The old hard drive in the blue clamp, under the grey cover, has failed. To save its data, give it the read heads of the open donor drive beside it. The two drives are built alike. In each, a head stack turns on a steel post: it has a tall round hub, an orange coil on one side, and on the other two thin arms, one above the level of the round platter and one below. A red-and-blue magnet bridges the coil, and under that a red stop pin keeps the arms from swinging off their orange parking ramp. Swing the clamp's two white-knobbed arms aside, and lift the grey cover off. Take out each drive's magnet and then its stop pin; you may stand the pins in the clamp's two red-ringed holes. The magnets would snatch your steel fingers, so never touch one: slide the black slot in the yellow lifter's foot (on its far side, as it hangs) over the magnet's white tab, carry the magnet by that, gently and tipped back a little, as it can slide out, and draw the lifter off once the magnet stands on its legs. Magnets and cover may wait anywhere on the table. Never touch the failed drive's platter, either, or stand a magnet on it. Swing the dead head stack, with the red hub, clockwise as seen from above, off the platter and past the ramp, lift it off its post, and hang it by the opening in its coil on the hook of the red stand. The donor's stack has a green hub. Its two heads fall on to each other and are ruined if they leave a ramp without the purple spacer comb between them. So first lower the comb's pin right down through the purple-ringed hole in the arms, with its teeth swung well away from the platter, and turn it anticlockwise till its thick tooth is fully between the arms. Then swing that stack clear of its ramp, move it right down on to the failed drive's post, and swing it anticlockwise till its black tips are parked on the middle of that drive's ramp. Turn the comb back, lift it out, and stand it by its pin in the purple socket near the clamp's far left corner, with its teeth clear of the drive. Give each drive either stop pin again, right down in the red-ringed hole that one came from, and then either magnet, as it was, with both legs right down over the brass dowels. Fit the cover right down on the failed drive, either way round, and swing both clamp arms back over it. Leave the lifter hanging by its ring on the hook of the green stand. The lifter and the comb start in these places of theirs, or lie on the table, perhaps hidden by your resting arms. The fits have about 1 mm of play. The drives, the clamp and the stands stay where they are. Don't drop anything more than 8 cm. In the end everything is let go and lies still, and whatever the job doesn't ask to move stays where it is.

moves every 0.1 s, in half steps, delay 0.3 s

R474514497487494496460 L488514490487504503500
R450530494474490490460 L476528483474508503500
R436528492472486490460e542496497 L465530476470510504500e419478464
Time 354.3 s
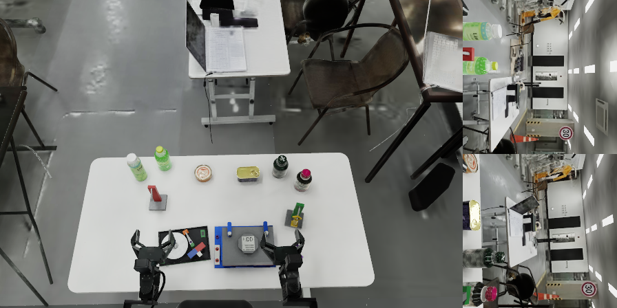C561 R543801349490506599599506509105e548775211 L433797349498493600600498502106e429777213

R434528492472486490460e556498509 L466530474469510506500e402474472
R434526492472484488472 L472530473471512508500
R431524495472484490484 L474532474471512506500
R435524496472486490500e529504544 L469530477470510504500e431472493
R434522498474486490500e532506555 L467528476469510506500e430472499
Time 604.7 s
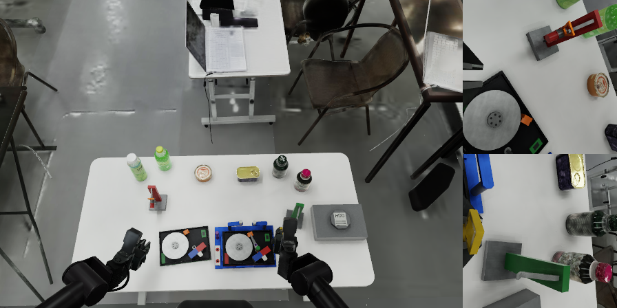C561 R552833355509571570599499488016e587763247 L419826339522573564591507460012e366737246

R520506512 L489492488504492493500
R521504514500506500490 L487496486504492495500
R517500513 L489496488503492497500
R512500510502504501490 L493496490501494496500
R512502510501504502490 L492496492501496496500
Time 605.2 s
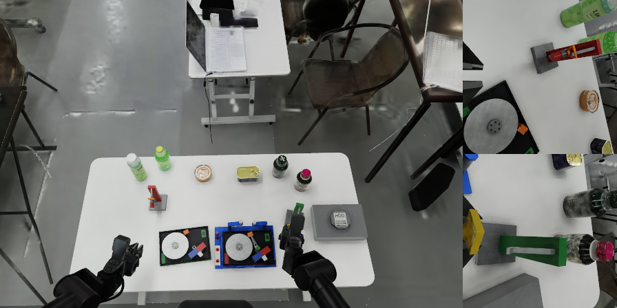C561 R559836358513571569598499482016e586764248 L414824335520569569595503469012e363732242

R510502509499504502490 L491496493503496497500
R510502509 L494498492503494497500
R508500508500502500490 L494500492
R503500505 L500502494
R499498504
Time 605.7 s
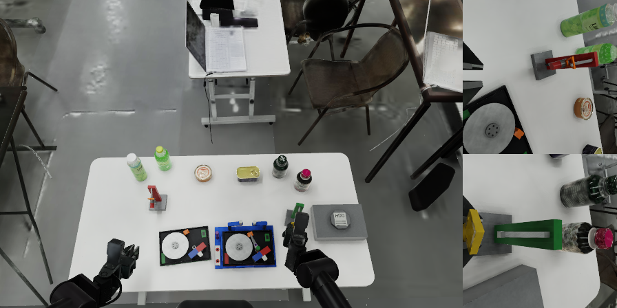C561 R563836360516571568598500478016e585764249 L411823334519567572597501474012e362730241

L503500497
L503500497
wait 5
R499500502
R501498504
R501500513
R503502518
R504502522
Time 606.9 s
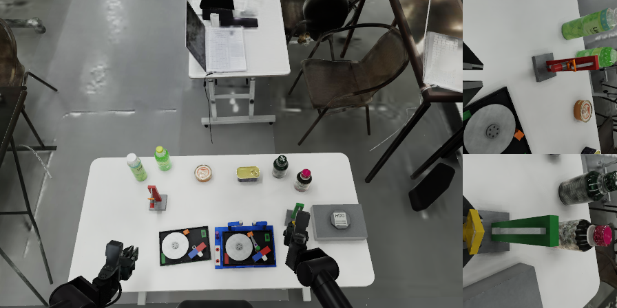C561 R564837361516571568597500477016e585764250 L411823333518566573597500476012e362729240

R503502519
R501500513
R500504508
R502508509
R501508511
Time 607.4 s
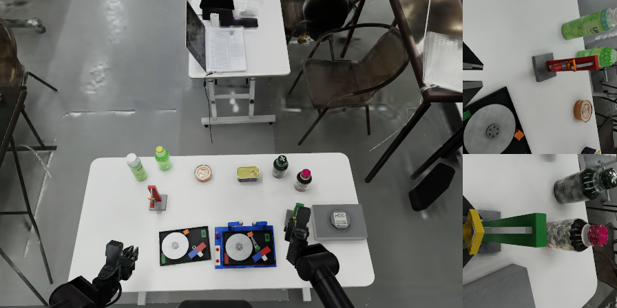C561 R565837365516571568597500477016e583764253 L411823333518566573597500476012e362729240

R500506508
R499506504
R498508499
R498508499
R498506499
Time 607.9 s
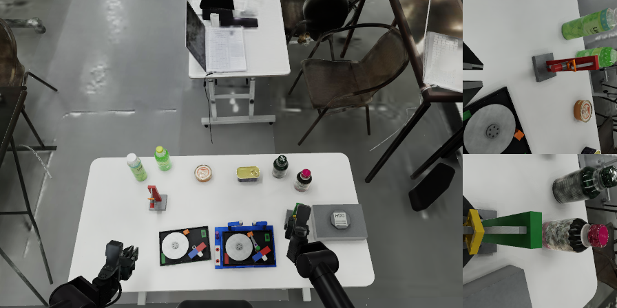C561 R565838367516571568597500477016e582764255 L411823333518566573597500476012e362729240

hold
hold
hold
R498500499502500501522
R498500499502500501522
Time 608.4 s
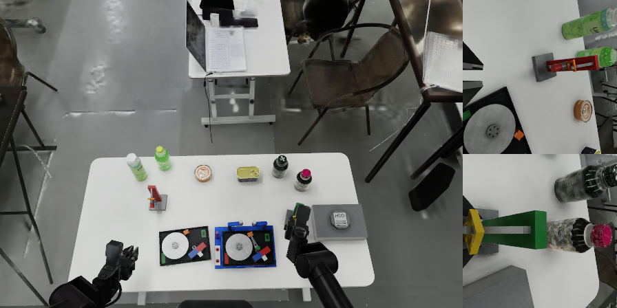C561 R565839367516571568597500477016e581764255 L411823333518566573597500476012e362729240

R499502498500500500518
R498502499500500500505
hold
hold
hold
hold
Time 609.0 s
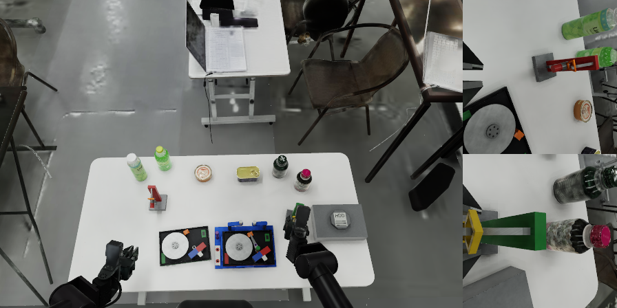C561 R565839367516571569597500477036e581764254 L411823333518566573597500476012e362729240

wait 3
R497482482
R491464464
R492456456
R492458456
R524476467496496499540
R557492477494492500540
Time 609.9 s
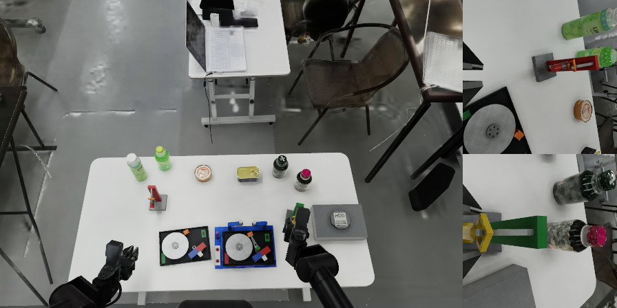C561 R564835363516571569597500477036e585763251 L411823333518566573597500476012e362729240

R579496485494492500540
R552496492496496499528
R552498500496496499517
R560502502494492500508
R581496508494492498500
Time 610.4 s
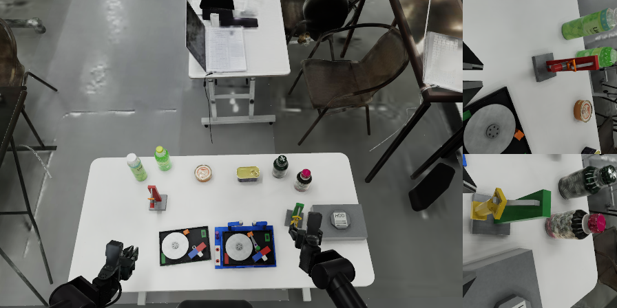C561 R573831356513573567598500482082e594757245 L411823333518566573597500476012e362729240

R576496517494492498500
R576500526494492498500
R575500529494492498500
R570510532494494500500
R566518537494494500500
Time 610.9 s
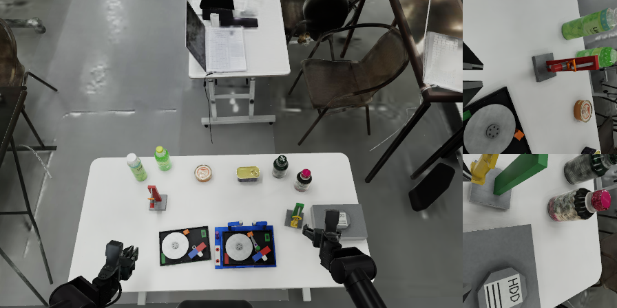C561 R587832358507577564599500490094e599752248 L411823333518566573597500476012e362729240

R554520536494494500500
R532508526
R525506524498496499500
R523514521
R525512524498498499500
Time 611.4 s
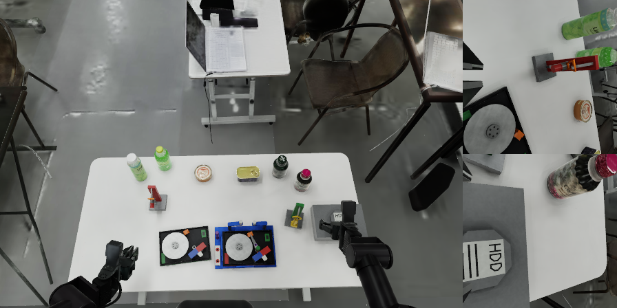C561 R603836365502580560600500496094e597749258 L411823333518566573597500476012e362729240

R517508519498496499500
R514504518
R513504514
R509506511499498502500
R509504511
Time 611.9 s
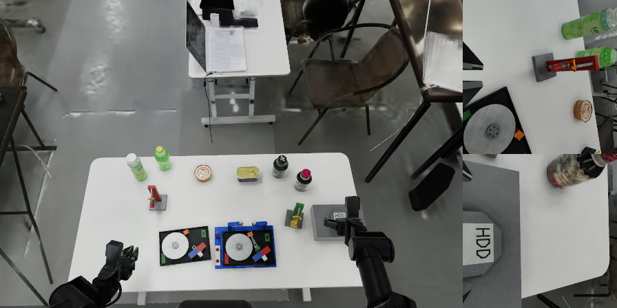C561 R608840369500581558600499500094e593749266 L411823333518566573597500476012e362729240

R511504512
R509504513498500499500
R504502507
R500494508
R501496502
